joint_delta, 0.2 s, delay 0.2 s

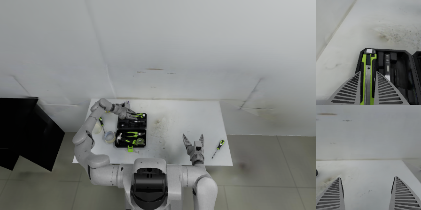R joints -144 5 9 -166 4 -24 7, 348 -271 225, 92 -3 -39, -2 -100 2, 119. L joints 24 46 53 -62 -15 2 -66, 601 170 57, 17 -63 -76, -98 -15 -9, 31. Camera -181 -31 1353, 57 0 -82, 1 -100 1

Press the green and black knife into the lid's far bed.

R500500500500500500500499 L507507499489499498500469
